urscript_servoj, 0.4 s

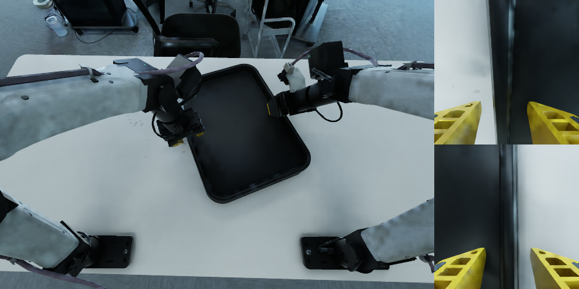R joints 10 107 65 -24 -17 -5, 401 -191 49, 34 36 -87, 36 -90 -23, 45. L joints -35 108 75 -50 8 -56, 294 81 58, 4 -18 -98, 36 -91 18, 45. Camera 60 0 548, 39 0 -92, 0 -100 0
servoj([0.1685, 1.8599, 1.1322, -0.4162, -0.2953, -0.0875]) # right
rq_move(133) # right
servoj([-0.6053, 1.8880, 1.3117, -0.8654, 0.1321, -0.9850]) # left
rq_move(133) # left

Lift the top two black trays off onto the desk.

servoj([0.1691, 1.8597, 1.1346, -0.4218, -0.2967, -0.0878]) # right
rq_move(255) # right
servoj([-0.6067, 1.8855, 1.3066, -0.8600, 0.1253, -0.9857]) # left
rq_move(255) # left
